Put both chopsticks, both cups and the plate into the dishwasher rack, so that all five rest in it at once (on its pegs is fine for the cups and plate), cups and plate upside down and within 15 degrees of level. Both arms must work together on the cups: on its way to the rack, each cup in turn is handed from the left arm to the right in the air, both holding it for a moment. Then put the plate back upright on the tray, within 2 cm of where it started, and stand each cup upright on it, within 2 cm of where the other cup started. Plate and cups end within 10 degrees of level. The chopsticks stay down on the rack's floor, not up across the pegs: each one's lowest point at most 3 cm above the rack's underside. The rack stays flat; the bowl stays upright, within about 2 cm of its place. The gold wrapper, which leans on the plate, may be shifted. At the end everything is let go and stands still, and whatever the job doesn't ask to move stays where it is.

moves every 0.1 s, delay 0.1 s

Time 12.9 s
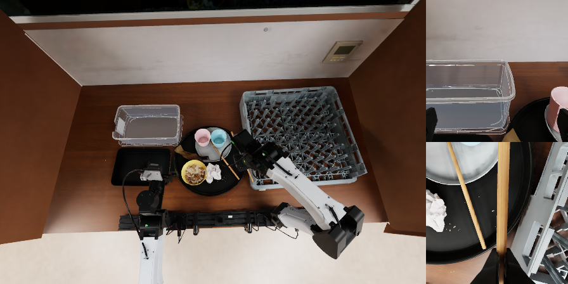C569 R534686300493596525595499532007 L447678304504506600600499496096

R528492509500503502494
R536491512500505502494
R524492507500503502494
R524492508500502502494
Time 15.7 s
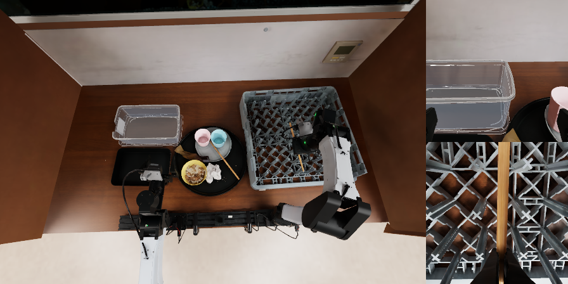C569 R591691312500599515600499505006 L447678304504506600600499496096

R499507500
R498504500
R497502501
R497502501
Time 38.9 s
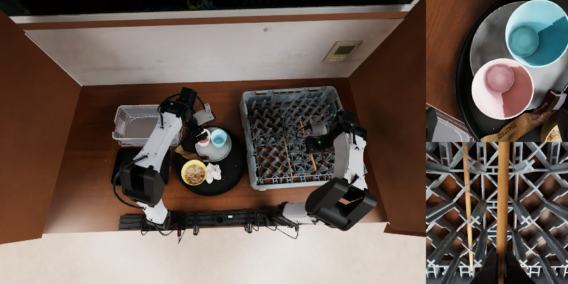C569 R605693313498599515600501506007 L485688335528595514547499412096

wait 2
R500503500 L502503500
R500505500499500500494 L503506500
R500512499497500500494 L504514499
R501518500497500500494 L505521498
R500527499495500500494 L505526498
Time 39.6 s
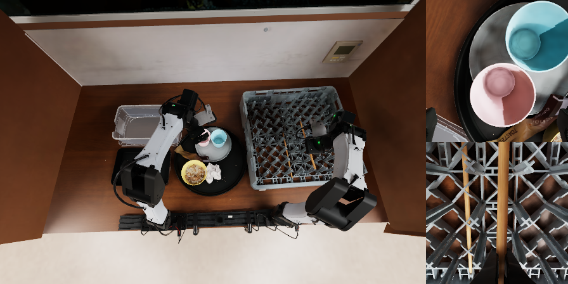C569 R605694314499599516600500506007 L487692335529595515546500411096

R500532497493500500494 L505528498
R500527496493500500494 L503520498
R501526496493500500494 L502518498
R502524498494500499494 L502515501
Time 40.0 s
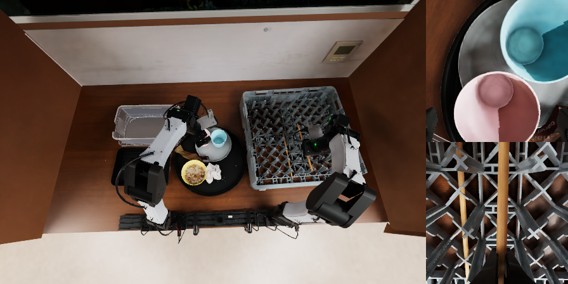C569 R605701314498599514600501506007 L488700335529595514546499411096

R501526497493500499494 L501515501
R500520496493500499494 L500511499
R500518497494500499494 L500509500
R500516498495500499494 L500508501
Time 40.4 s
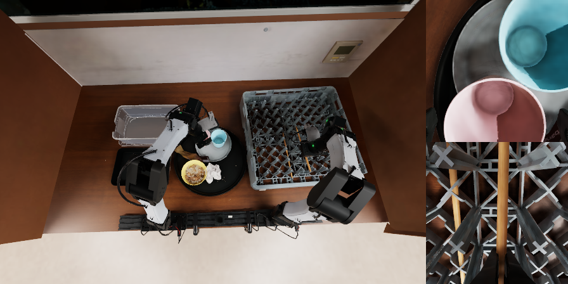C569 R605706313498599512600501505007 L489703335529595514546499411096

R499518497494500500494 L500509501
R499518497494500500494 L499510500
R499516498495500499494 L499508500
R499516497495500499494 L499507500
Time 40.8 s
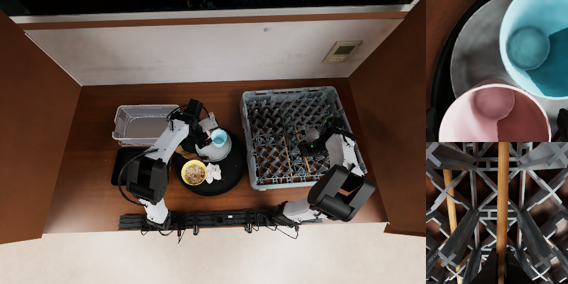C569 R605709313498599511600502505007 L489706335529595514546499411096

R499516497495500499494 L500507501
R498514498495500499494 L499506501
R498511498495500500494 L499504500
R498509498495500499494 L498503500
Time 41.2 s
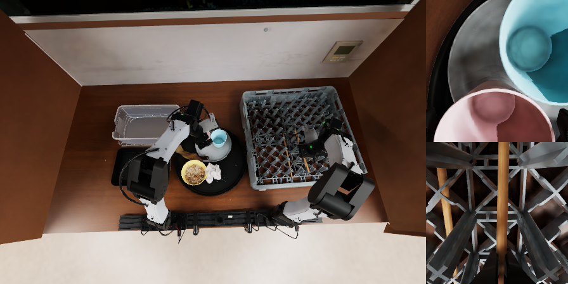C569 R606710313498599510600501505007 L490707335529595514546499411096

R498508498496500499494 L498502500
R498508499496500499494 L498502501
R498508499496500500494 L498501501
R498508499496500500494 L498501501
R498508499496500500494 L499501501
R498508499496500499494 L498501501
R498507499496500499494 L498501501
R498505499497500499494 L498501501
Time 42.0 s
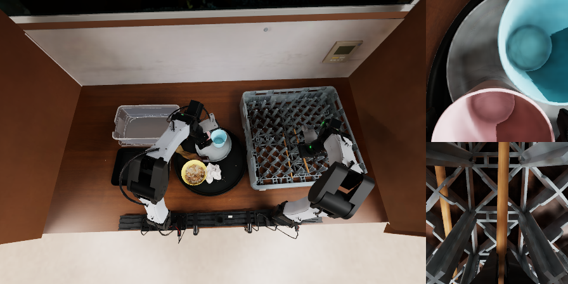C569 R605711313498600508600502506007 L490707335529595514546499411096

R499504499 L498501501
R499504499 L498501501
R499504499 L498501501
R499504499 L499501501
R499504499
R499504500
R499503500
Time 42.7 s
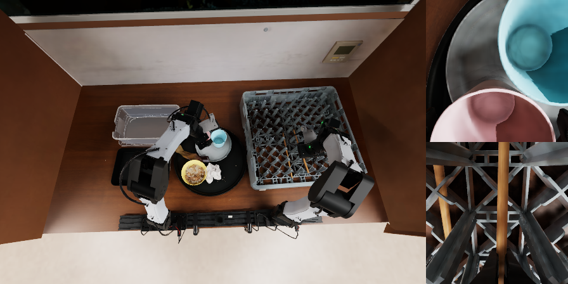C569 R605712313499600507600501506007 L490707335529595513546498411096

hold
hold
hold
hold
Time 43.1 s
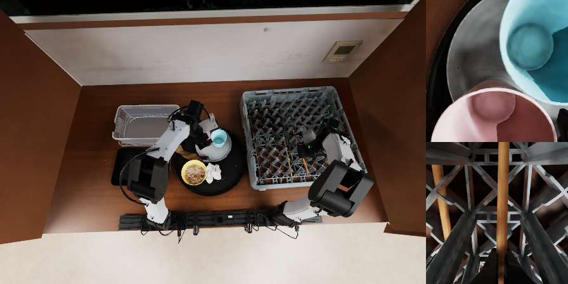C569 R605712313499600506600501506007 L489708335528595514546499411096

R500500500500500500514 L500499501500500500460
R500500500500500500509 L500499501500500500460
R500500500500500500505 L500499501500500500460
L500499501500500500460
